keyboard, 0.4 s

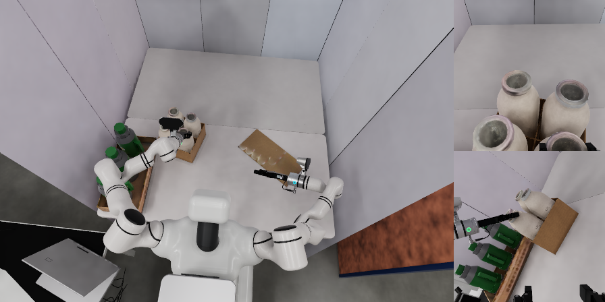R 175 1122 469, -87 33 36, 46 81 37, 63. L -189 1129 678, 5 73 68, 100 1 -9, 52. Camera 1354, 2 89 46, 100 -2 0

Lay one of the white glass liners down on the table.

L> r25 s1 x41
